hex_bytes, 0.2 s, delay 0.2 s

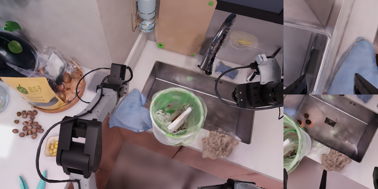R 325 527 265, -4 89 45, 99 -2 12, 98. L -133 776 435, -12 82 55, 99 16 -4, 53. Camera 842, -2 89 45, 100 2 0

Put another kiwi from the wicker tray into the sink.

80080080080080080000081C6D08339437946C2773
